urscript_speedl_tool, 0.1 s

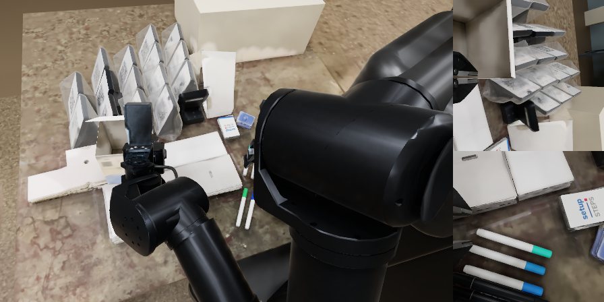R 181 733 435, -17 97 15, 98 16 9, 28. L -104 578 384, -8 57 82, 100 0 10, 3. Camera 820, 12 83 54, 99 -14 0

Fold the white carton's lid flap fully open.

speedl(in_tool([0.008, -0.056, -0.065, 0.36, 0.19, -0.55]), a=5) # right
rq_move(169) # right
speedl(in_tool([-0.024, 0.131, 0.019, -0.10, 0.00, 0.11]), a=5) # left
rq_move(255) # left
